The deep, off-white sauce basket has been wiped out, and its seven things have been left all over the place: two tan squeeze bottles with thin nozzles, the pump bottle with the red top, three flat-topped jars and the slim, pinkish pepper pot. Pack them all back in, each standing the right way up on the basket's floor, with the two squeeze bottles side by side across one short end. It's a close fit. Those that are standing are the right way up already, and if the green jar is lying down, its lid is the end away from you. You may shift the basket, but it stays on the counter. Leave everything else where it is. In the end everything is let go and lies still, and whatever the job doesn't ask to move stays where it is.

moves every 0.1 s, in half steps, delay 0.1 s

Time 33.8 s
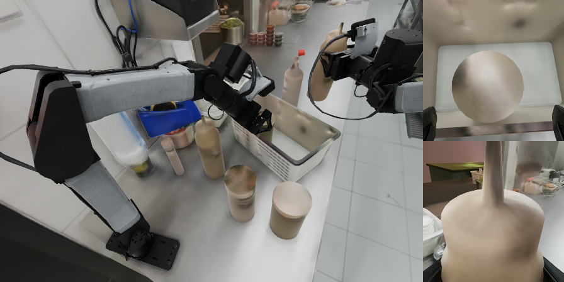C544 R580566400479497598598496521062 L522594361555578529550498413097

R459450501494478497490 L510494470484532496500
R450470507490474496490 L509498469484534496500
R436474504489470494490 L510504465482534496500
R428474501487466493490 L510512462480536497500
R422474498487464493490 L512516461480538497500
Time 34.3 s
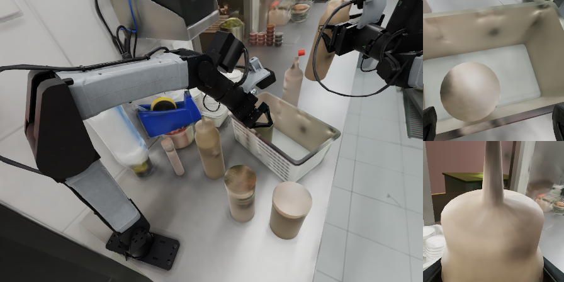C544 R575550400470494595595493530062 L522588358563576517536491407097

R418476496489464494490 L509516458479538496500
R417488498487464493490 L506516455479538496500
R414504501485464493490 L503512452480538494500
R411522503483464494490 L499508448482538493500
R407544508480466494490 L495506441483540491500
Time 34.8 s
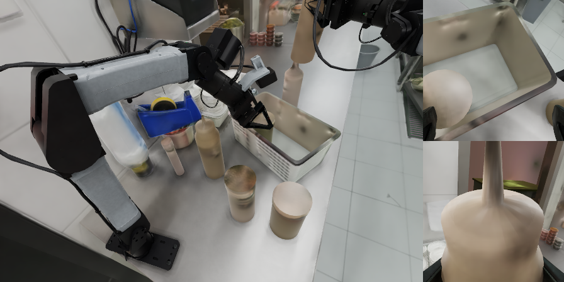C544 R559530395448492585585487551062 L523585352569572496513483402097

R405566515475466494490 L492504438483538491500
R411584520470468496490 L481498426487536487500
R415590522470470496490 L471490416490534484500
R426588519470474496490 L461488412493532482500
R439596521472476494490 L451490410497524483500
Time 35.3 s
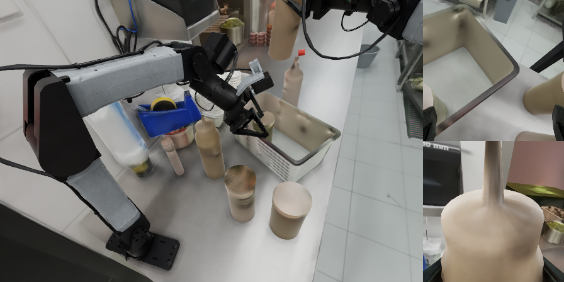C544 R542525391431494572572487568062 L520582342572566479491479403097

R449604522472478494490 L447498415502514484500
R453614524472480494490 L441504417503508486500
R466612528473486496490 L461504443503506489500
R470632529472484494490 L462504453504500487500
R473648529470484493490 L457512453507494487500
